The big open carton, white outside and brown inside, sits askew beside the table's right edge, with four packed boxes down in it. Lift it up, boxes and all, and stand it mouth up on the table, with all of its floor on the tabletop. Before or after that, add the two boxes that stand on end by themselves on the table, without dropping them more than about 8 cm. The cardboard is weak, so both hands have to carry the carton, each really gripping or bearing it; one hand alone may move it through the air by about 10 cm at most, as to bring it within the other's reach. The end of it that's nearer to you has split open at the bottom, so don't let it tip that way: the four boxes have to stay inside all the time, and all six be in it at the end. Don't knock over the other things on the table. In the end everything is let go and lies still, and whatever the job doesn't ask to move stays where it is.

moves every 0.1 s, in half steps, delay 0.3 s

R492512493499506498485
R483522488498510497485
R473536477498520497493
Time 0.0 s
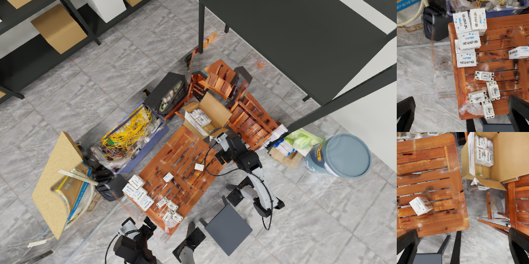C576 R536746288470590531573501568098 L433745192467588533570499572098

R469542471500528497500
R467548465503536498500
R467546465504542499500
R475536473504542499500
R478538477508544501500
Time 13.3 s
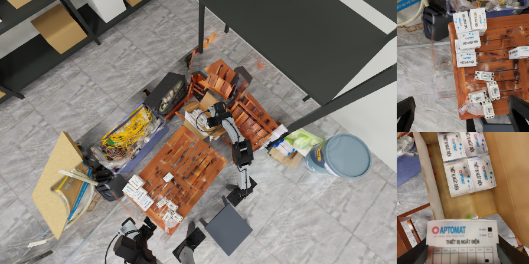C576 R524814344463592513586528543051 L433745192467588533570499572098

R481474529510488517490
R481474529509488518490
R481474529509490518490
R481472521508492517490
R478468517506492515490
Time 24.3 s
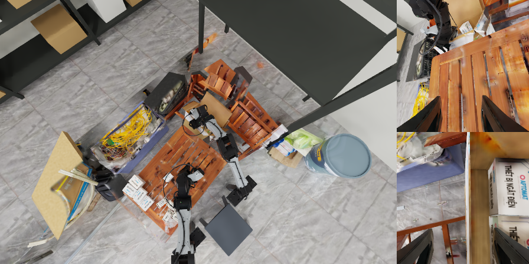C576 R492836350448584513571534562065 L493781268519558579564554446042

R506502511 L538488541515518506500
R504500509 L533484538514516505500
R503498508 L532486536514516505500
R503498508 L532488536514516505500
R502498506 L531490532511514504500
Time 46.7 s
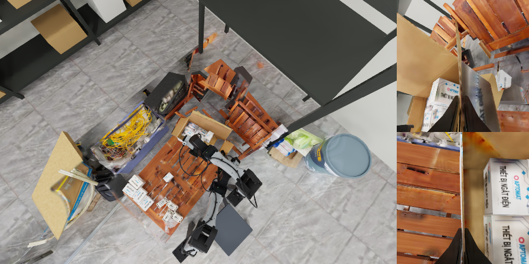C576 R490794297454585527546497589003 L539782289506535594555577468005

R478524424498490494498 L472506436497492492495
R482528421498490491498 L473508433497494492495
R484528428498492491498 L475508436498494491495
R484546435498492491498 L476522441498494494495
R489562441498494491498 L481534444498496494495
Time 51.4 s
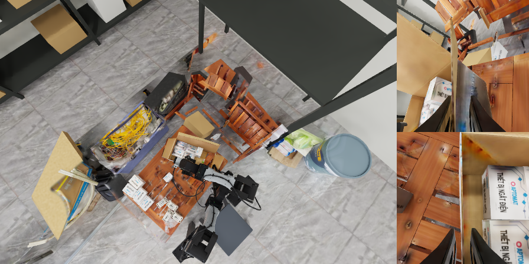C576 R477804271447582523531494595029 L529795268492533594562576479032

R528554484489500478513 L482478499505496506500
R534540482489500478500 L482474486505494506500
R536510481489500481500 L481468464505494506500
R531486482491500484500 L481460447506494505500
R527476480488500484500 L470446440508492504500
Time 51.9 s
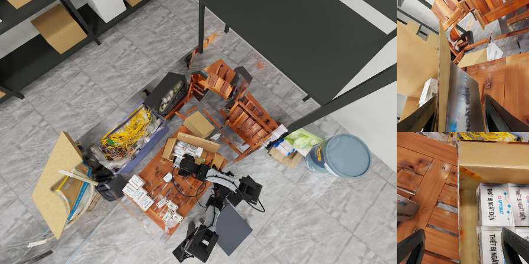C576 R476796271443578525531493595083 L531797267493534594562575477049

R525476477487502482500 L464444437508490504500
R519490476487502482500 L458450444507490502500
R502516469482508479500 L432450458508484501500
R486540461477514475500 L410450469510478500500
R476558458471520471500 L395452473508476501500
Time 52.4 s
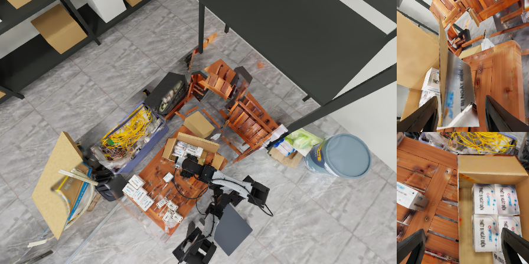C576 R480780269444579525531493595083 L530795256494535593561575475050

R483580470476518471500 L412460486508478504500
R480596473473522467500 L418454476508480504500
R475602466474524465500 L421450461506482505500
R468600464474524465500 L417444455508482504500
R470604463475526466500 L447436449511490504500
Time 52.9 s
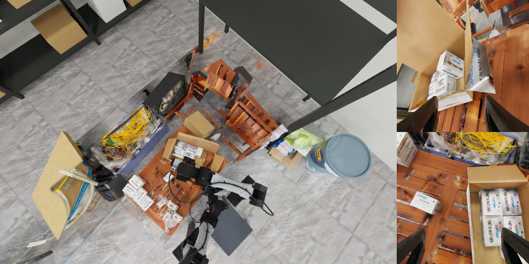C576 R477772264446581523536498593083 L521790248490535593564574480050

R472602466477528465500 L475444439509496506500
R471602464478530464500 L494446432508502507500
R483600473482524469500 L497456452509500506500
R483602473483526468500 L490454453509498506500
R483602473484526465500 L484458442506500508500
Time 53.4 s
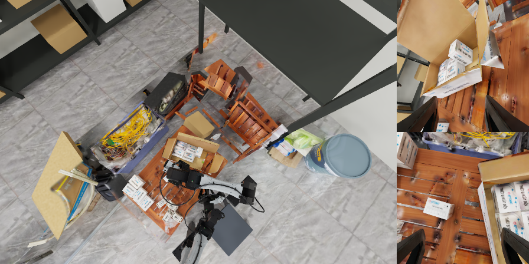C576 R469774258455587520546503589083 L515784237489535593563574479050

R477602469485526466500 L484450438509500506500
R482608469487524465500 L472446449512496503500
R488604474488522467500 L462458459509492506500
R491602477489520468500 L458462467509488506500
R499602481491518467500 L464466475510488503500
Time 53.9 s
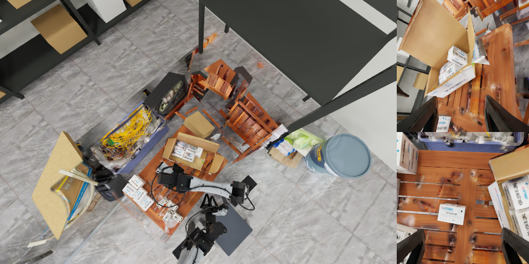C576 R462776254462590520556506582083 L519777225497535594561575474050

R500602483492516469500 L464468482510488503500
R502602483492514469500 L465468486510488503500
R505602484493512468500 L466468488510490503500
R505602484493510468500 L469468488508490504500
R505604484495510469500 L470468490508490504500
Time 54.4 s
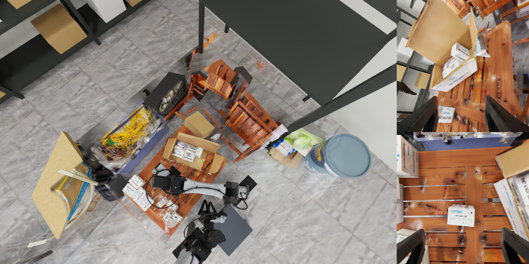C576 R458777251466592520563507577083 L516774218496534594560576475050

R506604485495510469500 L471466491508490501500
R509604486493510468500 L472460493510490500500
R509602488493508468500 L475460496512490499500
R512602489495506469500 L480460500512490499500
R513602490495506469500 L480460503510492500500
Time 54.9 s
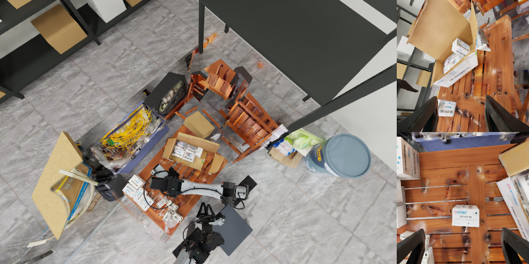C576 R456777250467592521566507575083 L513774215495536593559576474050

R514602489495504469500 L481462504511492502500
R514602489495504469500 L481462504511492502500
R514602489495504469500 L481462504511492502500
R514602489495504469500 L481462504511492502500
R514604489495504469500 L481462504511492502500
